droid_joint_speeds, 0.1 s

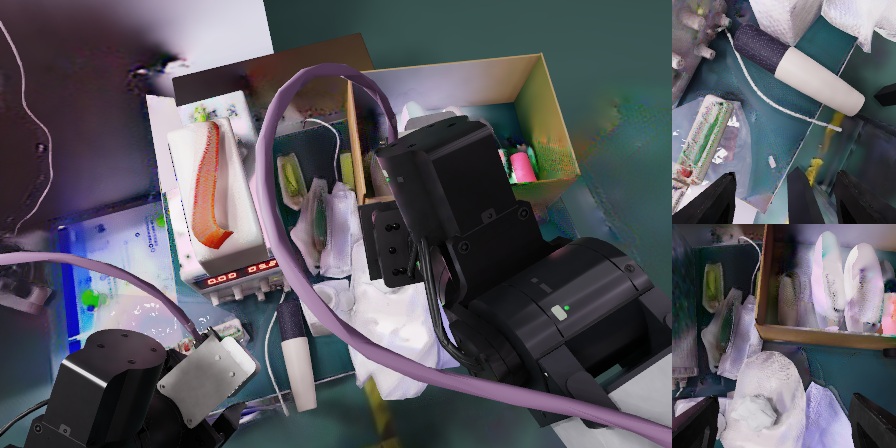R joints 33 82 73 -46 12 14, 329 -56 230, 58 14 -80, 25 -97 2, 67. L joints -20 40 31 -55 10 19, 155 142 118, 35 -31 -88, -66 -75 0, 51. Camera 149 -4 660, 36 6 -93, 7 -100 -3

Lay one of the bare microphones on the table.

[-0.27, -0.17, -0.31, 0.25, -0.11, -0.15, 0.27, -0.41, 0.01, -0.01, 0.03, -0.27, -0.55, 0.43]
